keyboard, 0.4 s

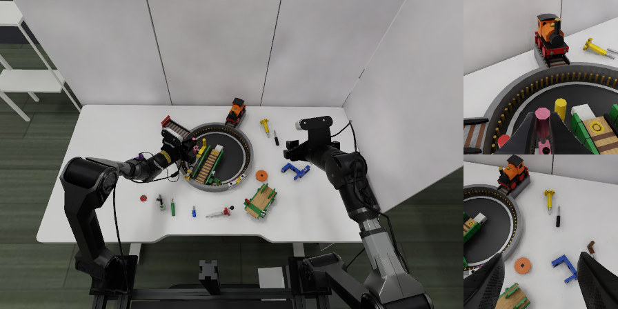R 207 621 403, -17 68 71, 98 2 22, 59. L -126 833 540, 58 35 73, 79 -1 -61, 10. Camera 939, 2 86 51, 100 -3 0

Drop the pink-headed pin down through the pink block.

L> f11 s1 x10
